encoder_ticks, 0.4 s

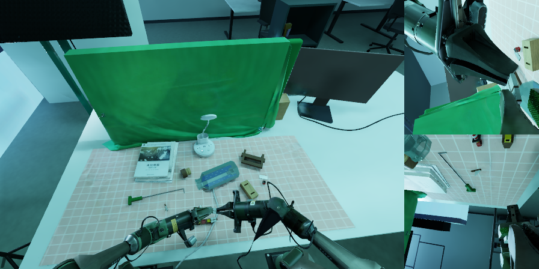R joints 29 63 -37 63 43 84, 176 -47 202, 20 80 -57, -98 15 -13, 5. L joints -44 73 -21 44 -45 76, 179 0 205, 30 -94 -14, 15 19 -97, 19. Camera -42 31 916, 66 -4 -75, -8 -100 -2
2374,2763,1630,2762,2534,3004,5,1549,2882,1804,2554,1531,2916,19

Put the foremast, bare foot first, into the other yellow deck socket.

2374,2763,1630,2762,2534,3004,0,1544,2882,1796,2549,1540,2920,16
